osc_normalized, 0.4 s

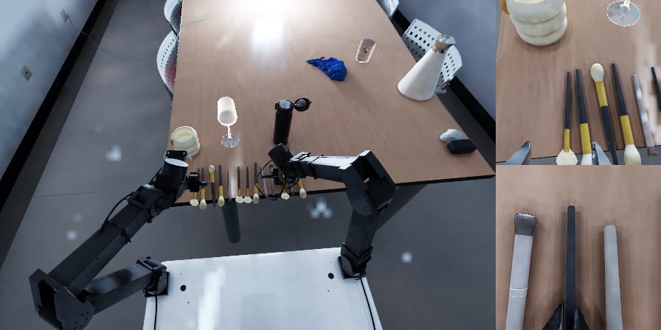R 349 -137 13, 42 2 -91, 3 -100 -1, 7. L 284 198 172, 73 -8 -67, -11 -99 -1, 39. Camera -179 22 881, 57 -3 -82, -8 -100 -2

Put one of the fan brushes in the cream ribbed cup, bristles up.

[-0.001, 0.009, 0.081, 0.055, 0.028, -0.024, 1.00, 0.009, -0.021, 0.000, 0.025, -0.080, -0.085, 0.11]
